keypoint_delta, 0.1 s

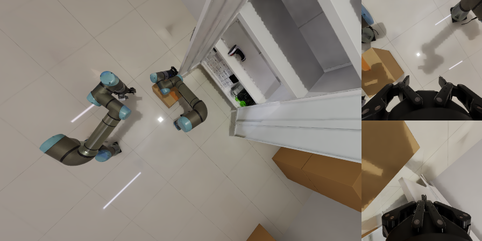R 171 1022 489, 75 48 46, -17 -54 83, 0. L -269 902 218, 0 100 0, -99 0 -16, 88. Camera 1301, 19 98 0, 98 -19 0

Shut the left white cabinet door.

R511499489501504494500499501 L500500500
